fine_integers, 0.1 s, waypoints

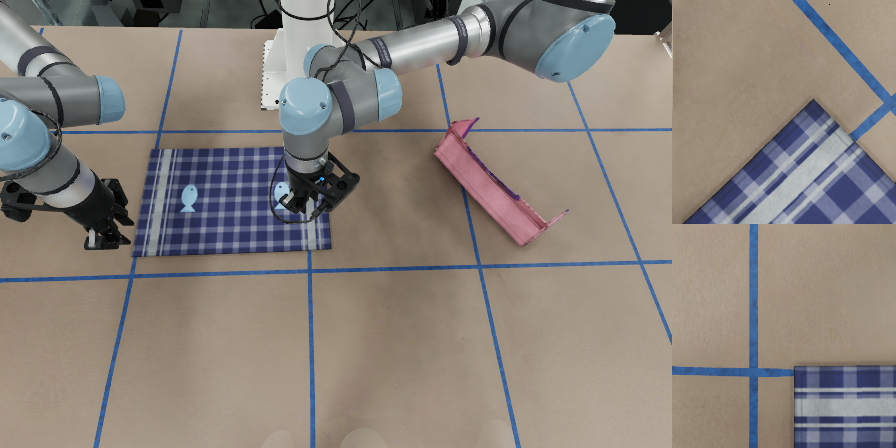R 550 -367 137, 0 0 -100, -100 1 0, 37. L 476 -10 98, -1 0 -100, 72 -70 0, 37. Camera 851 -5 809, -41 7 -91, 5 100 5
55037,-36676,13706,22022,-22344,-32,3701,47559,-979,9783,-28935,-12203,78,3695

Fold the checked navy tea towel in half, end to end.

55115,-34956,13297,22091,-22290,-18,3710,53583,-3386,12519,-24844,-19210,80,3699
